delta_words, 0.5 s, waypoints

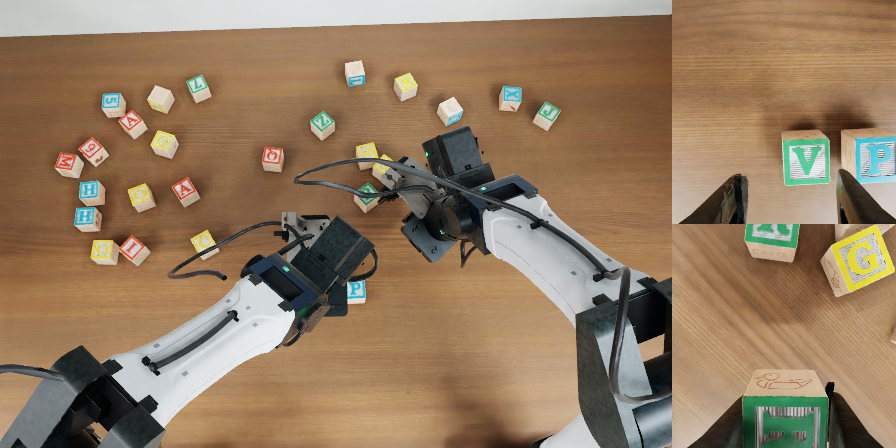R 116 844 322, -24 94 26, 70 -1 71, 29. L -38 839 231, 2 94 34, 100 -2 2, 40. Camera 912, -1 93 36, 100 1 0

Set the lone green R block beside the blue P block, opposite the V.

R left 41 up 21 near 72 tipaway 1 ccw 39 tipright 1 close 13 L left 116 up 23 away 48 tipnear 4 cw 38 tipleft 3 open 16
